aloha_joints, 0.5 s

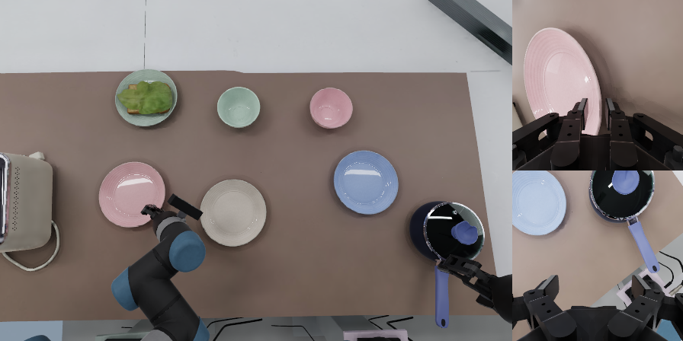R joints -203 -115 97 -74 -89 19, 329 -401 311, 2 0 -100, -66 -75 -2, 85. L joints -229 -73 128 -133 -54 -20, 476 286 38, 33 52 -79, -44 -66 -61, 22. Camera 444 3 869, 18 -1 -98, 0 -100 1
[-4.003, -1.274, 2.236, -2.322, -0.942, -0.346, 0.25, -3.541, -2.002, 1.696, -1.286, -1.561, 0.326, 1.00]

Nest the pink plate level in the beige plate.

[-3.995, -1.261, 2.240, -2.343, -0.941, -0.337, 0.25, -3.541, -2.002, 1.696, -1.286, -1.561, 0.326, 1.00]
